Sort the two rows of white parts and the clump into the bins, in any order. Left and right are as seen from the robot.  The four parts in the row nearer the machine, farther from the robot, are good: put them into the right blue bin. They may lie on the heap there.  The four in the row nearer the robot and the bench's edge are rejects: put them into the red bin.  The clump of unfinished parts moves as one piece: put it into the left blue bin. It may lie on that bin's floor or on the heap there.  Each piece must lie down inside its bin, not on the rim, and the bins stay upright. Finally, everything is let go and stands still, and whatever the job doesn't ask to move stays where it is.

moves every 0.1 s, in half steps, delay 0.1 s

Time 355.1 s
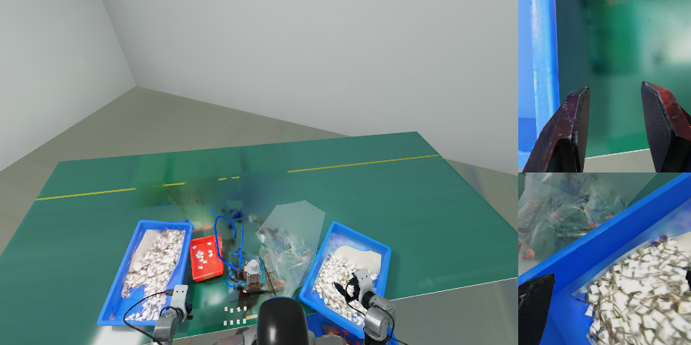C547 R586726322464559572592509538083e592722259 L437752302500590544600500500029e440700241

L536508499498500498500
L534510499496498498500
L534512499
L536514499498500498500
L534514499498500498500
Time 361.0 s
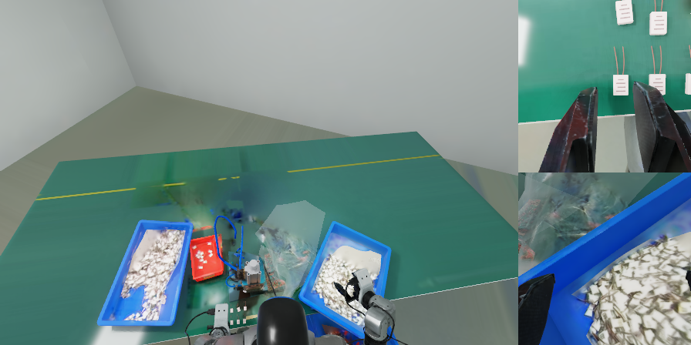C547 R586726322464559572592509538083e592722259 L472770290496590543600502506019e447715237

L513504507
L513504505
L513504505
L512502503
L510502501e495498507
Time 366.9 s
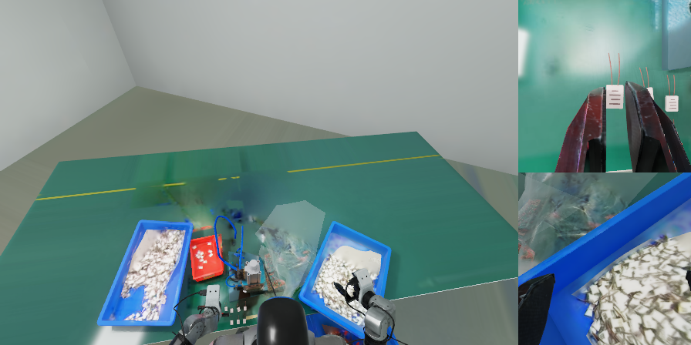C547 R586726322464559572592509538083e592722259 L463761306498588547600499506009e439708249

L485480534512498499492
L485478536512498499492
L481478536514498501492
L482478538512498501492
L482480538512498501492
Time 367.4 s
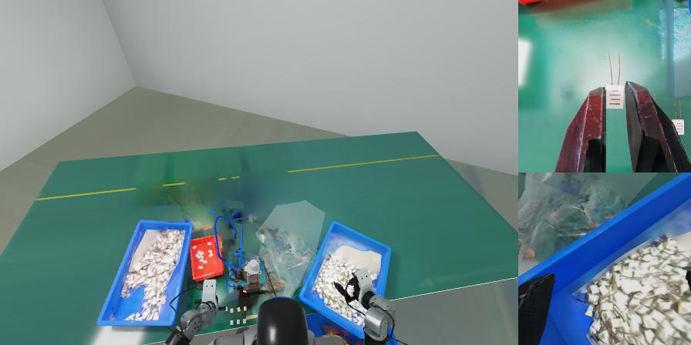C547 R586726322464559572592509538083e592722259 L460758311498585552600499507009e438705251

L482480538512498501492
L483480536512496501492
L482480538512496501492
L482480538510498501492
L482482538510498501492
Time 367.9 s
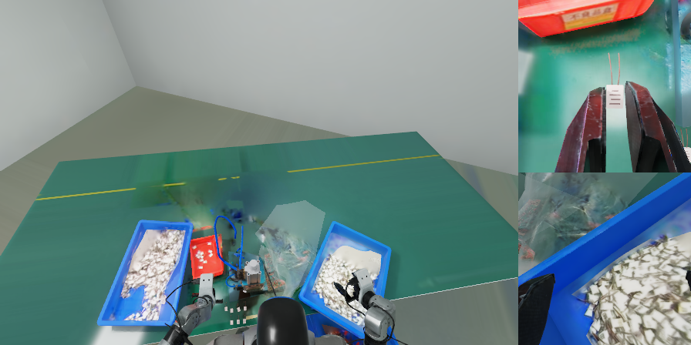C547 R586726322464559572592509538083e592722259 L456755318496582557600499508009e437705254

L484484538508498501492
L484486538508496501492
L484486540508496501492
L486486540508496499492
L486486540506496499492
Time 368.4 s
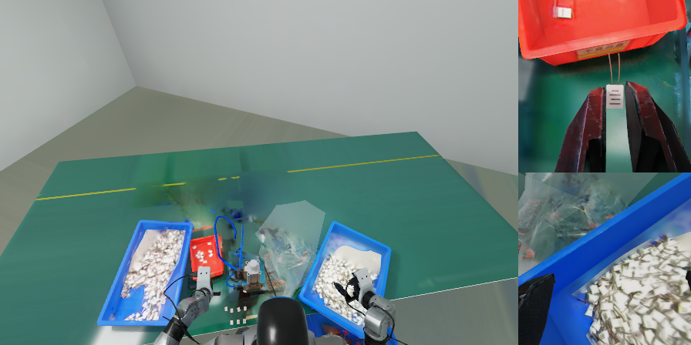C547 R586726322464559572592509538083e592722259 L453753324495580559600500509009e437705258

L486488538506496499492
L488492537e503516526
L488492537e503520526
L486492540502496500492
L483496536
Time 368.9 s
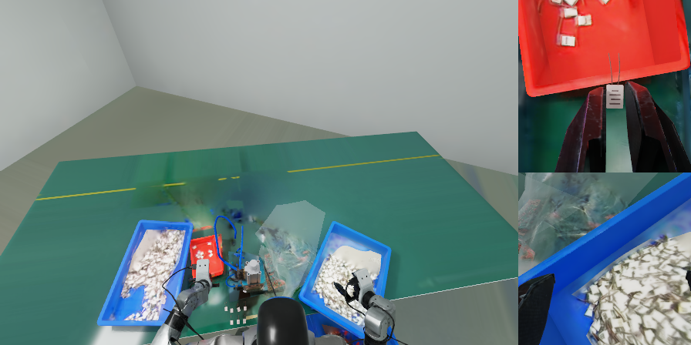C547 R586726322464559572592509538083e592722259 L451753332495579561599499510009e437707264

L488496537500496500492
L489500535498496500492
L489500535e511526535
L487502535498494500492e513528535
L483502536498494502492
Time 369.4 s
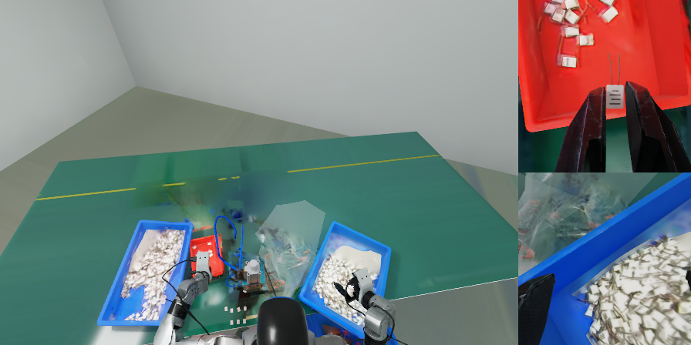C547 R586726322464559572592509538083e592722259 L450754339495581558599498511009e438709271

L480498538500494504492
L485506534498496502492
L487506535498496500492
L489506535498496500492
L489508533498496500492
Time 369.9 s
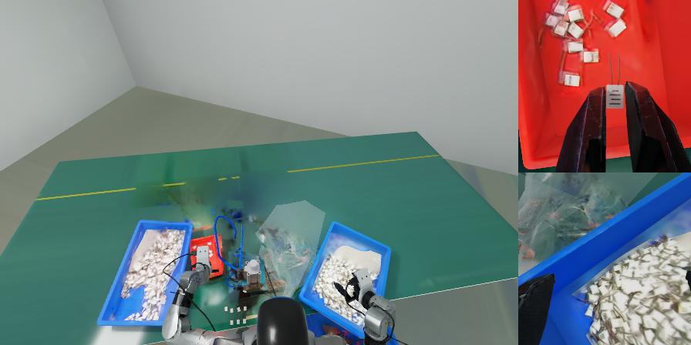C547 R586726322464559572592509538083e592722259 L448757345493584554599500514009e441713279

L490502525
L490502523500496500492
L494500525e512508521
L497500528502498498492
L493498527
